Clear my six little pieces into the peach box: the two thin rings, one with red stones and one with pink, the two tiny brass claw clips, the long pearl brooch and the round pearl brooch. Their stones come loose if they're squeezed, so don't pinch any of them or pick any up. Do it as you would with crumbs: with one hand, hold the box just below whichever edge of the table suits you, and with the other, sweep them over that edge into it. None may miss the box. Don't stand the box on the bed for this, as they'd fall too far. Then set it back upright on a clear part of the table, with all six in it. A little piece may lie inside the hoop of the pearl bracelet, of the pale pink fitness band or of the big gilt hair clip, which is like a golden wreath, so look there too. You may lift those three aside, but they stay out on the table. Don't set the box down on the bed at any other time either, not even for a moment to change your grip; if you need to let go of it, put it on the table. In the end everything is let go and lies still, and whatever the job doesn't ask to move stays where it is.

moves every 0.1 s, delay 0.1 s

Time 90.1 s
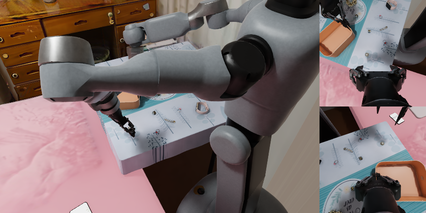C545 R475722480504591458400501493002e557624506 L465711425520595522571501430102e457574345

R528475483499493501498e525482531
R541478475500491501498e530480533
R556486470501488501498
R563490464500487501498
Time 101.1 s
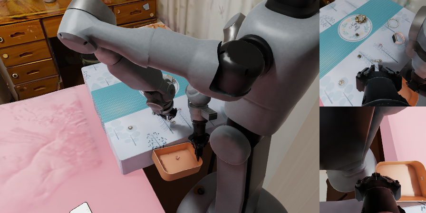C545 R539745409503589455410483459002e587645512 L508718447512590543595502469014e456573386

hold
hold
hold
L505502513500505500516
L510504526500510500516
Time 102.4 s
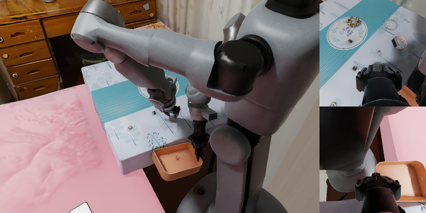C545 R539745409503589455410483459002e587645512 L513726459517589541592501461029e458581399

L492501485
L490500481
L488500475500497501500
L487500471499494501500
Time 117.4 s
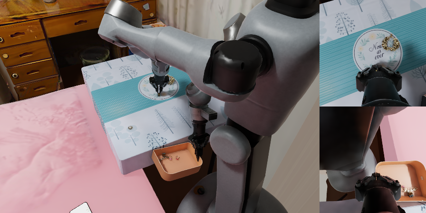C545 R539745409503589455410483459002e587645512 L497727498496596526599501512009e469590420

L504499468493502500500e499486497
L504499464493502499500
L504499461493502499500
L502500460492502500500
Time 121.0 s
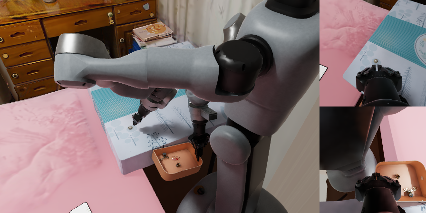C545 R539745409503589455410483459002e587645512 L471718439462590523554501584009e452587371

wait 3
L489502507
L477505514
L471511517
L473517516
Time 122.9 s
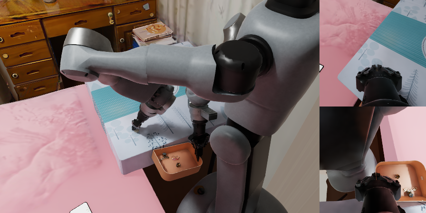C545 R539745409503589455410483459002e587645512 L470727439461589522550501587009e453590381

L534500481
L533500481499503499500
L533501480499506499500
L532501480499507500500
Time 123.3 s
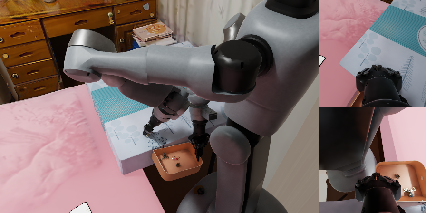C545 R539745409503589455410483459002e587645512 L483727432461589523552501586009e453593384

L532501478499509500500e501513500
L532500478499511499500e500514494
L530501473499512499500
L529500475499514499500
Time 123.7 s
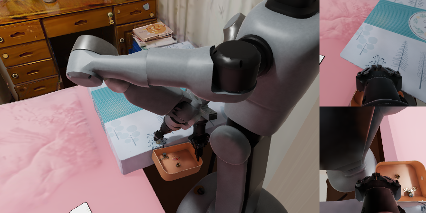C545 R539745409503589455410483459002e587645512 L494727425464589528563501577009e454598385

L528501472499509499500e500518491
L526500473499503500500e500528482
L519490478
L512477491
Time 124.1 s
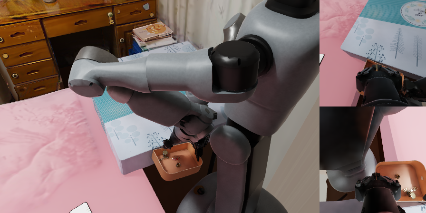C545 R539745409503589455410483459002e587645512 L504726415467589531571502570009e454603382

L496474497501501499500e494481465
L486476496500502499500e493473447
L466470494500505500500
L454463494501510500500
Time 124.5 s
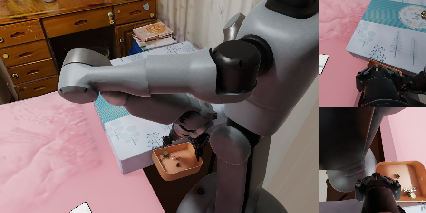C545 R539745409503589455410483459002e587645512 L501717413470590531574501568009e453594367

L440468489501514501500e532421399
L434477489501518501500e541427422
L426483486500519501500e538430464
L420483485500520502500e530437494
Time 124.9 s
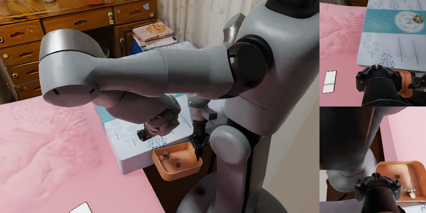C545 R539745409503589455410483459002e587645512 L481706410480590539588498548009e462565338

L433487486499514504500
L453492489499509503500
L478497495500504501500
L488499497
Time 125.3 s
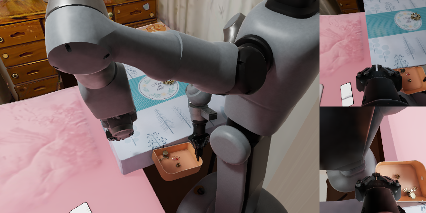C545 R539745409503589455410483459002e587645512 L458702406486590542595501530009e469549337

hold
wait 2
R501497499501501499498
R501494497
R501480495501500498498
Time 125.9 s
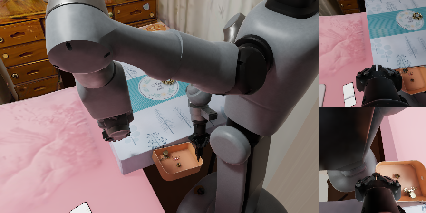C545 R539745409504590456410484460002e586645512 L458702406486590542595501530009e469549337

R501466494501499496498
R498449493502498495498
R498440494503498493498
R492444503503498494498e480483502
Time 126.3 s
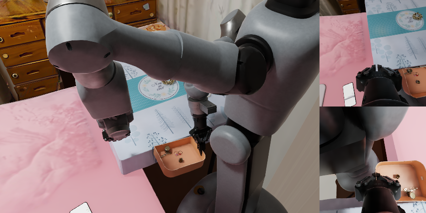C545 R541731409512590459409494459002e582641513 L458702406486589542595501530009e469549337

R487453514502498496498e485480505
R478472534
R470487549501499500498
R467498562
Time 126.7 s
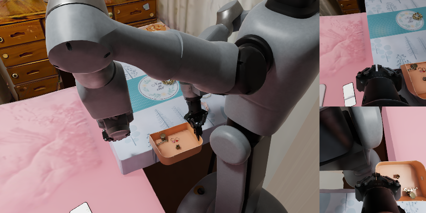C545 R536715417519590461410500456002e577633516 L458702406486589542595501530009e469549337

R465500562
R471508553e501477512
R477514542e497481507
R488519525
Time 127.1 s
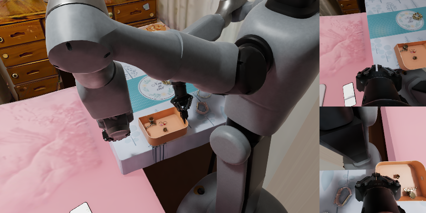C545 R525716438518590461410500457002e580625521 L458702406486589542595501530009e469549337

R494521511
R500516502
R502509499
R500503499e496495500
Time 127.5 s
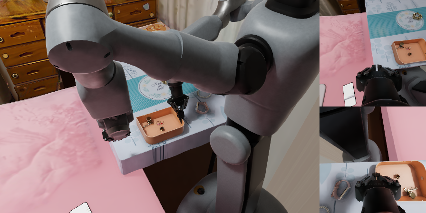C545 R522723444518591462410500457002e579625521 L458702406486589542595501530009e469549337

R500501498e495494500
hold
hold
hold
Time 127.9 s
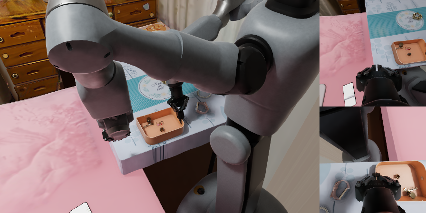C545 R522723443518591462410500457002e578624521 L458702406486589542595501530009e469549337

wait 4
R501501500500500500524
R501501500500500500524
R500500500500500500519
R499500500500500500506
hold
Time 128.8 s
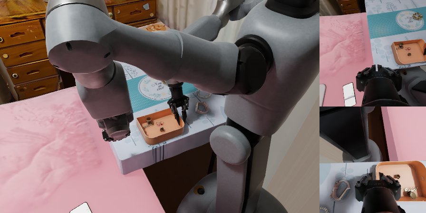C545 R523723443519591462410500457024e578624521 L458702406486589542595501530009e469549337

hold
hold
R500494500
R500488500
R499476500
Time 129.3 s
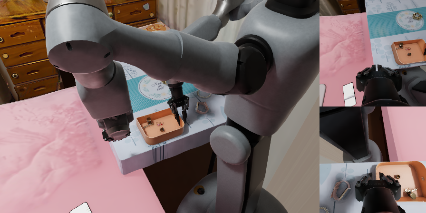C545 R523722443519591462410501457025e578623521 L458702406486589542595501530009e469549337

R499467501
R498463501e499474509
R498463501e498471509
R499473503
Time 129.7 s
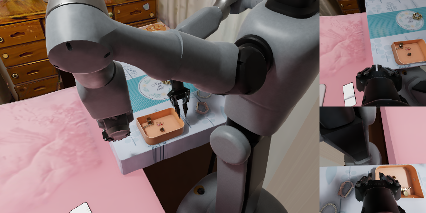C545 R523710442519590461410501457025e578617523 L458702406486589542595501530009e469549337

R500482502
R500491501
R499496501e499491502
Re499492501
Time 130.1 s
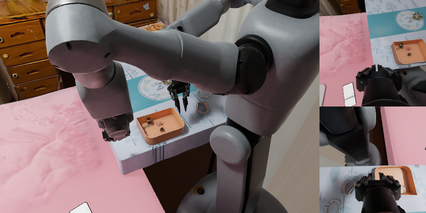C545 R522704443519590462410500457025e577612525 L458702406486589542595501530009e469549337

hold
hold
hold
hold
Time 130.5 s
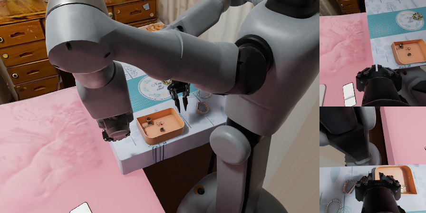C545 R522704443519591462410501457025e577610525 L458702406486589542595501530009e469549337

hold
hold
hold
hold
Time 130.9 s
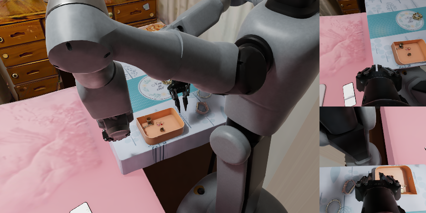C545 R522703443519591462410500457025e577610525 L458702406486589542595501530009e469549337

hold
hold
hold
hold
